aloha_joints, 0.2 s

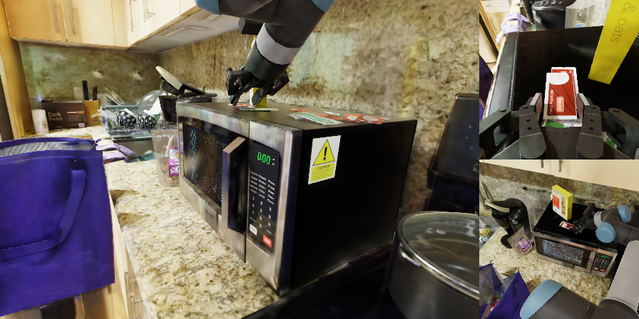R joints -207 -57 64 -93 -38 -96, 779 -33 314, 32 72 -61, 92 -40 0, 44. Camera 323 -449 349, 70 66 -28, 69 -72 3
[-3.619, -0.995, 1.122, -1.618, -0.665, -1.674, 0.52]

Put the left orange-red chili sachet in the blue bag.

[-3.619, -0.991, 1.121, -1.617, -0.664, -1.674, 0.52]
